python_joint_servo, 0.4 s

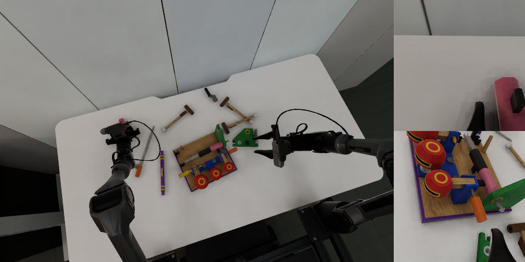R joints -5 108 -33 -79 -44 -4, 305 -158 147, 39 72 -57, 90 -16 41, 44. L joints -4 151 -83 0 -30 -1, 600 331 15, 87 1 -50, 3 -100 2, 44. Camera 197 119 916, 29 -10 -95, -33 -94 0
right.servo_j([-0.093, 1.880, -0.575, -1.383, -0.771, -0.064])
right.gripper.move(0.044)
left.servo_j([-0.066, 2.630, -1.453, 0.005, -0.531, -0.013])
left.gripper.move(0.044)

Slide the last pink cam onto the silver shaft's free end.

left.servo_j([-0.070, 2.630, -1.458, 0.005, -0.524, -0.013])
